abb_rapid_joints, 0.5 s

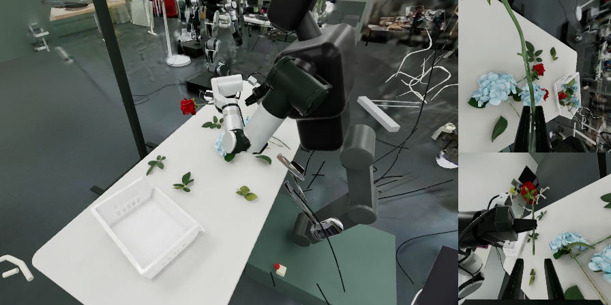R joints -8 -73 35 -139 7 16 16, 284 -104 299, 59 69 -41, 22 -63 -74, 31. L joints -44 16 -25 -113 33 84 27, 371 -43 283, 33 -54 -77, 10 -79 60, 6. Camera -157 845 880, 38 -65 -66, -87 -50 -1
T_ROB_R: MoveAbsJ [-8.5,-73.0,35.5,-138.9,7.4,16.0,16.3], vmax, fine, tool0;
T_ROB_R: g_MoveTo 31.3;
T_ROB_L: MoveAbsJ [-43.9,16.3,-24.5,-113.1,33.3,84.0,26.6], vmax, fine, tool0;
T_ROB_L: g_MoveTo 5.6;

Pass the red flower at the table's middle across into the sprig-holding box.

T_ROB_R: MoveAbsJ [-26.4,-62.0,48.2,-129.1,4.1,22.3,13.2], vmax, fine, tool0;
T_ROB_R: g_MoveTo 32.2;
T_ROB_L: g_MoveTo 0.0;
